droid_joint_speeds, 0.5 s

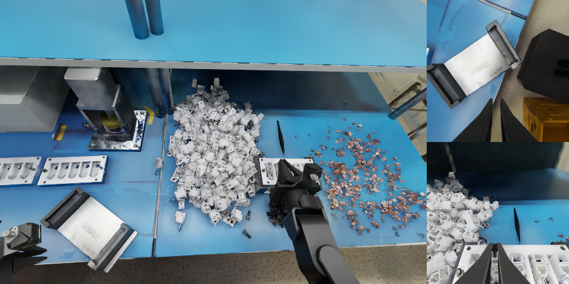R joints -31 29 36 -68 -45 -19 6, 630 -304 89, 97 -2 -24, -3 -100 -4, 7. L joints 56 -47 -65 88 67 -34 -68, 452 205 133, 11 -32 -94, -94 -34 0, 9. Camera 432 -68 553, 50 -10 -86, -7 -99 8

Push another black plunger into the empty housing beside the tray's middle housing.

[0.00, -0.01, 0.00, 0.03, 0.00, 0.01, -0.02, 0.98, 0.00, 0.00, 0.00, 0.00, 0.00, 0.00, 0.00, 0.91]
